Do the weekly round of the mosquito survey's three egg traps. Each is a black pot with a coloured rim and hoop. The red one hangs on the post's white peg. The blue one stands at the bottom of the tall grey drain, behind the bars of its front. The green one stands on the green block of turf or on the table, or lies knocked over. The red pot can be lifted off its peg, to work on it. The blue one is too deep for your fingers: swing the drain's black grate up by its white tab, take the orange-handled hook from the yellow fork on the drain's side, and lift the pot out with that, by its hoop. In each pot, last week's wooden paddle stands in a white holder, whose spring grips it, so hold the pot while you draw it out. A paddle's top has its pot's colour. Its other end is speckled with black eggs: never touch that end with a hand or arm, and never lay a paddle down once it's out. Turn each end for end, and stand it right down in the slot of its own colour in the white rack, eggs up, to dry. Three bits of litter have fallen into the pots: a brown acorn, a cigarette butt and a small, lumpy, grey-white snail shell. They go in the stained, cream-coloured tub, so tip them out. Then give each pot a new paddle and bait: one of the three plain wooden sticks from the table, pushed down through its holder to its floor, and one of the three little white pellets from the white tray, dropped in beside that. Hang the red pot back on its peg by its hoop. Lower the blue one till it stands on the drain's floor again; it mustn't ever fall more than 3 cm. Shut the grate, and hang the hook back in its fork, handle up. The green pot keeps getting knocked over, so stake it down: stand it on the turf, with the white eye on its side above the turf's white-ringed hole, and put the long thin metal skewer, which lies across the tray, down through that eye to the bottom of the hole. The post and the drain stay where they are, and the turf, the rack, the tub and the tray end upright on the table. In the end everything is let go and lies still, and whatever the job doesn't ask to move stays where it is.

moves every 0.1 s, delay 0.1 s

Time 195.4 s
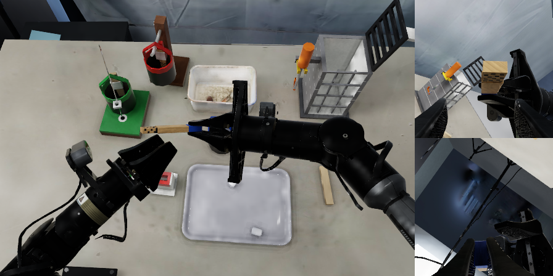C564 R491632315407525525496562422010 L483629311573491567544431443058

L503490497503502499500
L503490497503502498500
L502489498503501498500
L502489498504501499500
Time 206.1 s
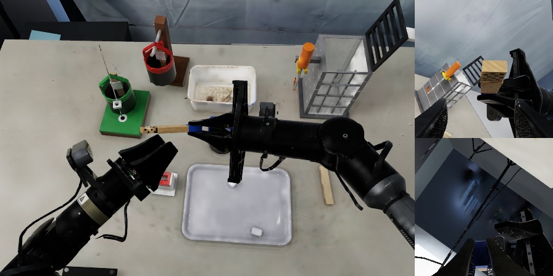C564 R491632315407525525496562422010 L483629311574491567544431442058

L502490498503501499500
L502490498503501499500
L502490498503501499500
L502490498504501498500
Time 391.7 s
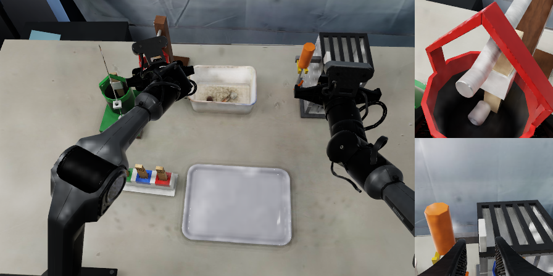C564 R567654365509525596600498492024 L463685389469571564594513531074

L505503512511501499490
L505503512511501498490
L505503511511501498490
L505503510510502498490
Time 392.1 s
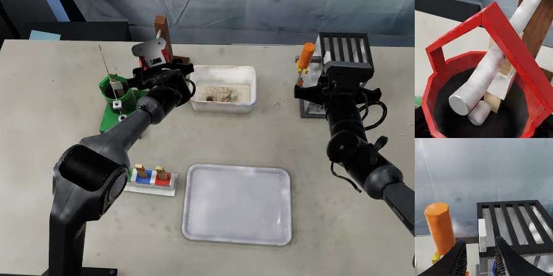C564 R567654365509525596600498492024 L463686393470564571594508533074

L505503508509502499490
L504504507509501499490
L504504507508501499490
L504504507508501499490
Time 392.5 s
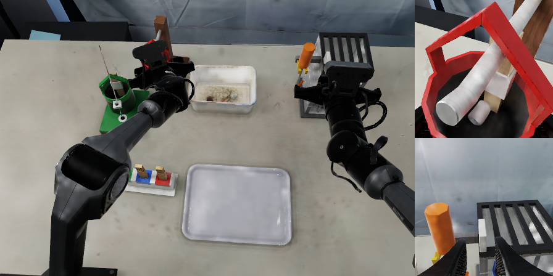C564 R567654365509525596600498492024 L464686396471557577594503533074

L505505506507501499490
L504505505507501499490
L504505502504501499490
L504505500
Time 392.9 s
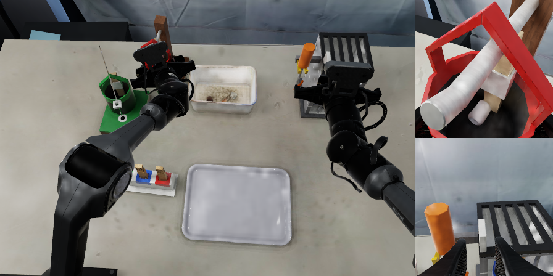C564 R567654365509525596600498492024 L464686398472551582595499533074

L503505499
L503505498
L503505498
L503505498
L503505498
L503505498
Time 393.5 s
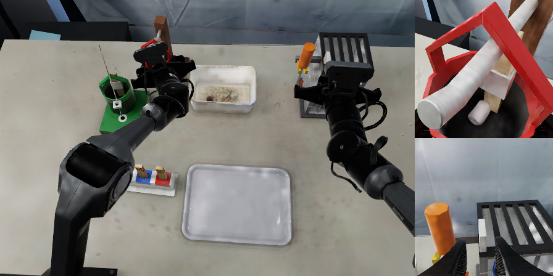C564 R567654365509525596600498492024 L465686398472550582595499533074

L502504498
L501504499
L501504499
L502504499
L502504498
L502504498
L501504499
L501504499
L502504499
L502504498
L502504498499501500527
L501504499499501500527
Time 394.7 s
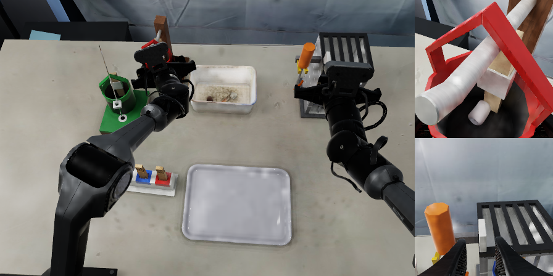C564 R567654365509525596600498492024 L465686398473550582595499532080

L502504499499501500519
L502503498
L503503498
L502504499
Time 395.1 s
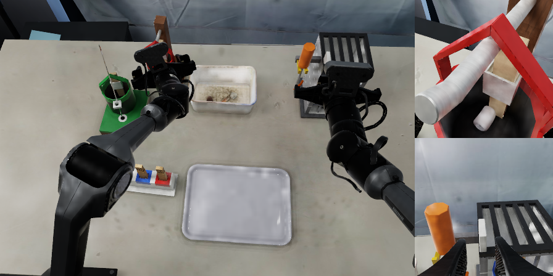C564 R567654365509525596600498492024 L465687398473550582595499532098

L503503499
L503503499
L503503498
L502503499
L502503499
L507495487
L512487475
L515478465
L517470461
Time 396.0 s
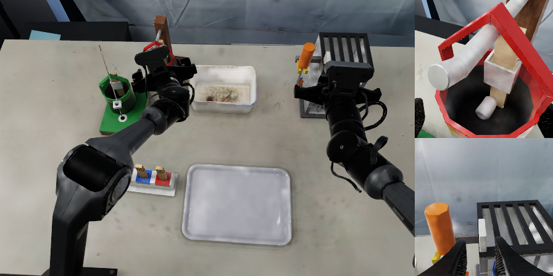C564 R567654365509525596600498492024 L466685394473551582595501531098

L514474466
L510480472
L504489482
L501495490
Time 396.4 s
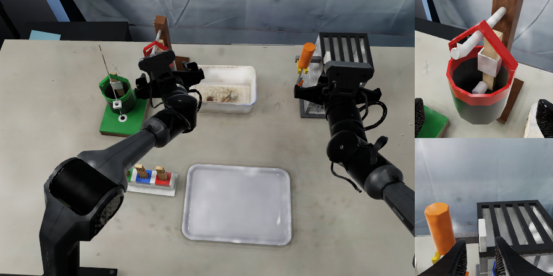C564 R567654365509525596600498492024 L471677384474550582595499531098

L499498494
L499499495
L499499496
L500499496
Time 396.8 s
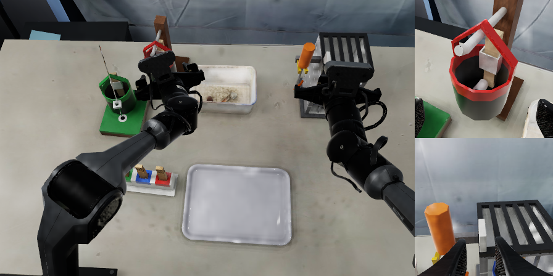C564 R567654365509525596600498492024 L471677383474551582595499531098

L500498496
L500498496
L500498496
L500498496
L500498496
L500499497
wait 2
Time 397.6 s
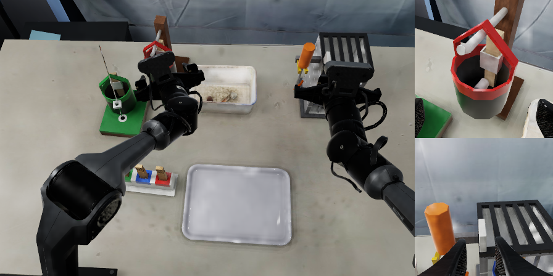C564 R567654365509525596600498492024 L471676383473551582595499531098

hold
hold
hold
hold
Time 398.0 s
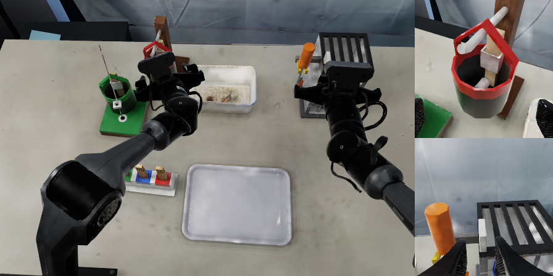C564 R567654365509525596600498492024 L471676382473551582595499531098

hold
hold
hold
hold
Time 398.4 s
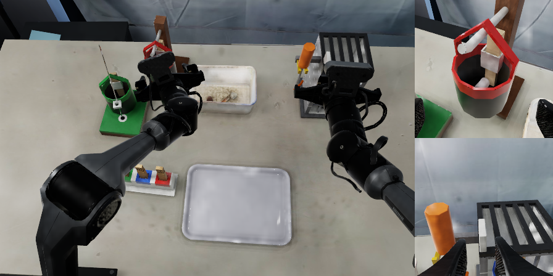C564 R567654365509525596600498492024 L471676382473551582595499531098

hold
hold
hold
hold
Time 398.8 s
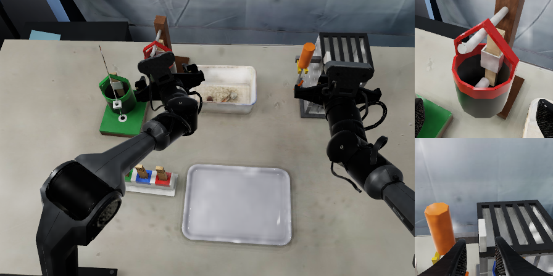C564 R567654365509525596600498492024 L471676382473551582595499531098

done
